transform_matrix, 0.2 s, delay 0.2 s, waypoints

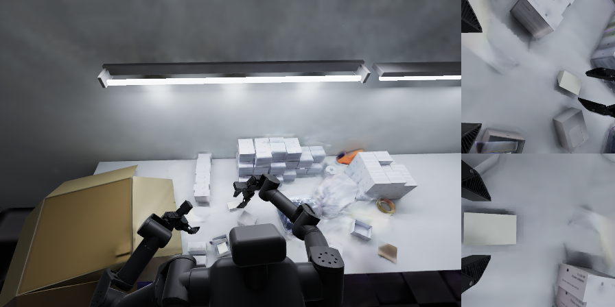R 513 21 55, -11 49 -86, 97 24 1, 72. L 360 260 138, 34 -47 -82, -81 -59 0, 108. Camera -90 72 1263, 64 -2 -77, -3 -100 0
right matrix: -0.211 0.971 -0.107 0.513 0.838 0.237 0.491 0.021 0.503 0.014 -0.864 0.055; gripper: 0.072
left matrix: 0.481 -0.807 0.343 0.360 -0.659 -0.590 -0.465 0.260 0.578 -0.002 -0.816 0.138; gripper: 0.108

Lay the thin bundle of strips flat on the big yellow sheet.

right matrix: -0.200 0.973 -0.119 0.507 0.842 0.233 0.486 0.037 0.501 -0.003 -0.866 0.021; gripper: 0.069
left matrix: 0.486 -0.807 0.335 0.360 -0.656 -0.590 -0.470 0.261 0.577 0.009 -0.816 0.139; gripper: 0.107
